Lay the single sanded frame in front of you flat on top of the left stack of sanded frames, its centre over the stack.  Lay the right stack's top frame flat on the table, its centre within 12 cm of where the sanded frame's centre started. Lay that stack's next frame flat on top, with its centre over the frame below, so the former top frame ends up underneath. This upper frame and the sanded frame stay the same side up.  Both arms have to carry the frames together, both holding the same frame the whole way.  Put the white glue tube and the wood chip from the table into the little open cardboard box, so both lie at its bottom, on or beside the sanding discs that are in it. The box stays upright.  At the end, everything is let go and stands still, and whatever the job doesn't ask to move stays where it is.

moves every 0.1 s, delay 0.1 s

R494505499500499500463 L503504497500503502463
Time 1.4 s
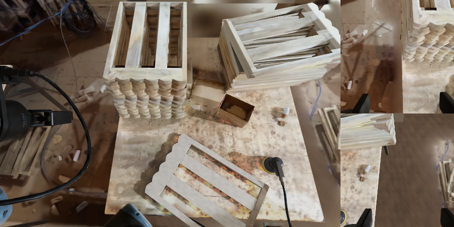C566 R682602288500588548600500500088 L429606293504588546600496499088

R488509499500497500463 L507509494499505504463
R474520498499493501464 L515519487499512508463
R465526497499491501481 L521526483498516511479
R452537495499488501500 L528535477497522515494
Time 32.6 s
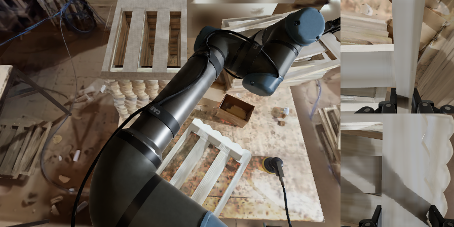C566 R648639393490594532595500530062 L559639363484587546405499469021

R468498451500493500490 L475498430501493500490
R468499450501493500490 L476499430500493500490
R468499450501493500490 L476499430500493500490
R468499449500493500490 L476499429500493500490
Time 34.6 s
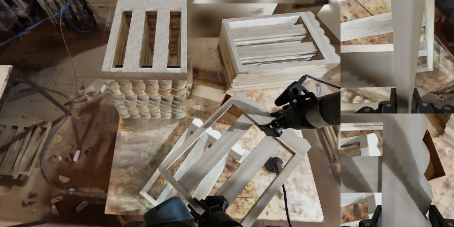C566 R578658306476594524570500571062 L513657238464587535430500429021

R451557495500492500490 L470556476500491500490
R454559500500492500490 L472557483500492500490
R456559502500493500490 L473558486500493500490
R464552504500494500490 L478552491500494500490
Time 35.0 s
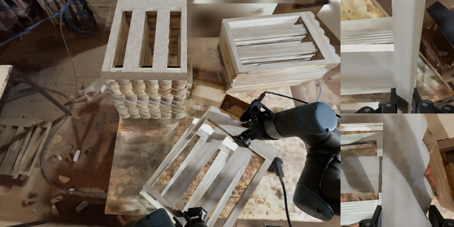C566 R561678305473594522563500578062 L503677231462587531437500422021

R470546503500495499490 L482546493499495501490
R483533502500497499490 L490533496499497500490
R491525501 L494525498
R498512501 L499512500
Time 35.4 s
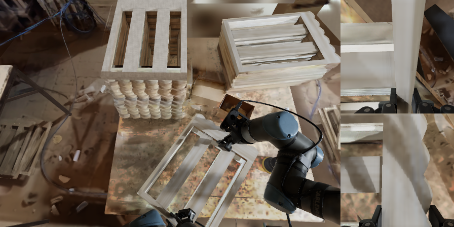C566 R553691306473594520559500580062 L499690229460587529441500419021

R499506500 L499506500
hold
hold
R500505500 L500505499
R500510500 L500509499
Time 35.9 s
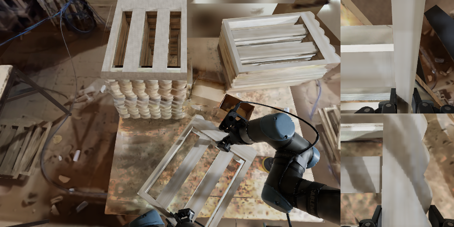C566 R553693306473594520559500581062 L498692229460587529441500419021

R500512500 L500512500
R500511500 L500511500
R500509500 L500509500
R500507500 L500506500
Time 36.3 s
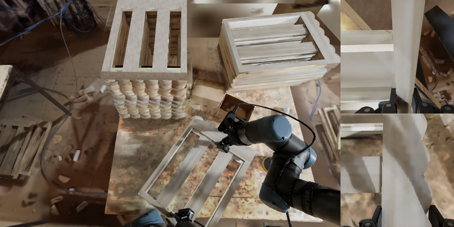C566 R553697306473594520559499581062 L498696229460587529441500419021

R500504500 L500503500
hold
hold
hold
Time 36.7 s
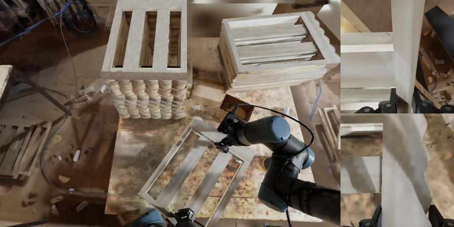C566 R553698306473594520559499581062 L498697229460587529441500419021

R500500500500500500520 L500500500500500500532
R500500500500500500520 L500500500500500500532
R500500500500500500520 L500500500500500500532
R500500500500500500513 L500500500500500500523
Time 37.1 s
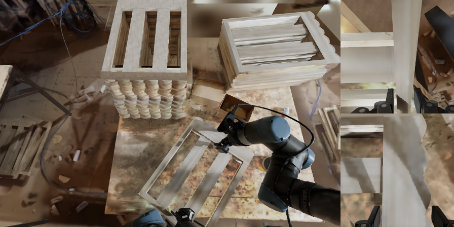C566 R553698306473594520559499581081 L498697229460587529441500419042

R501494500 L500494500500500501511
R501488500 L500488500
R509475499498503500500 L500474500
R515467499497507501500 L500465500
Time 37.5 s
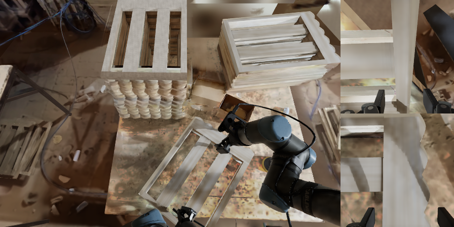C566 R553696306473594520559500580082 L498694229459587529441499419053

R539472500493518500500 L501464500
R557484500489526500500 L501470500
R572496506487532498500 L501478500
R571500511487533498500 L500480501
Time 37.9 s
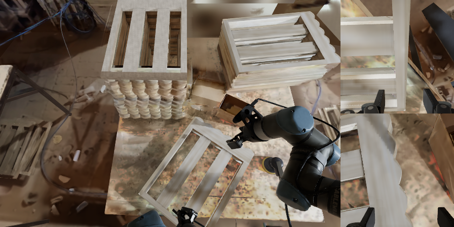C566 R572688306479597515580508560082 L498682229459587529441499419053

R570504520489533497500 L500483500
R568505524490533497500 L500483500
R567505527491532497500 L501484500
R566504528491532496500 L501483501
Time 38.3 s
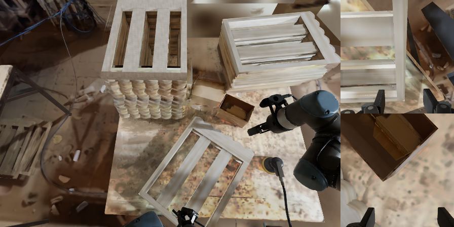C566 R594690313488599510596509526082 L498677229459587529441499419053

R567505526492532496500 L500484501
R567503524493532495500 L500484500
R558502519495527495500 L500487500
R549501516495522496500 L501488500
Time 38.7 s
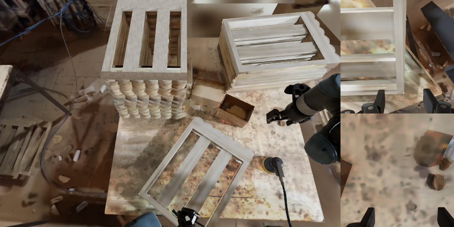C566 R620691323497600502598504481082 L498671229459587529441499419053

R532501510497515497500 L500492500
R524500508498511498500 L500493500
R510499503499505499500 L500497500
R505499502 L501498500
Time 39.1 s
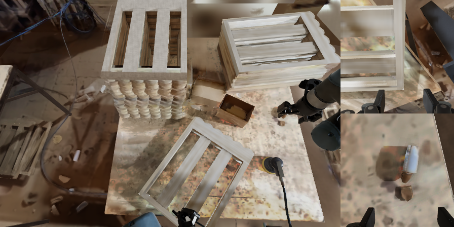C566 R630692326500600500594500467082 L498669229459587529441499419053

hold
hold
hold
R501505501500500500471
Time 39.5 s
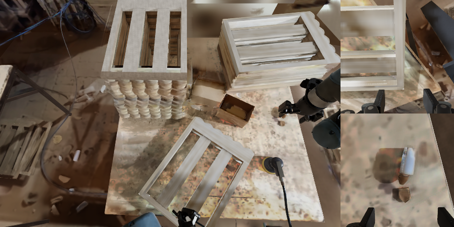C566 R630691326500600499594500467082 L498669229459587529441499419053

R501510501500500500471
R501520501500500500473
R501527500500500500488
R501527500
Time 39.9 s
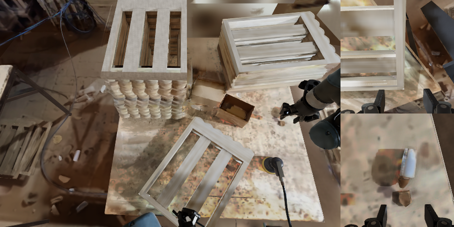C566 R630697327500600499594500467053 L498669229459587529441499419053

R501523499
R501515499
R501512499
R500506500
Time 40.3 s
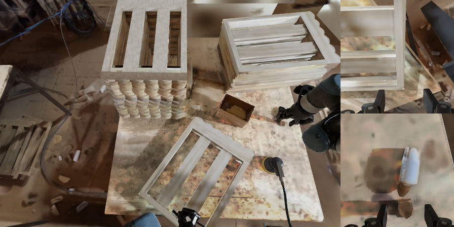C566 R630704326500600500594500467052 L498669229459587529441499419053

R500503500
hold
hold
hold
R500500500500500500460
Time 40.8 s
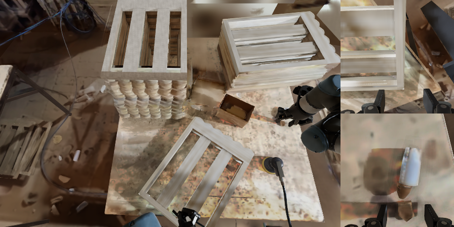C566 R630704326500600499594500467052 L498669229459587529441499419053

R500500500500500500460
R500500500500500500460
R500500500500500500466
R500500500500500500480
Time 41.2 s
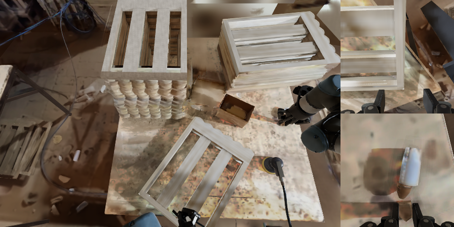C566 R630704326500600499594500467021 L498669229459587529441499419053

R500500500500500500480
R500494500500500500480
R500489500
R491476501501503499490
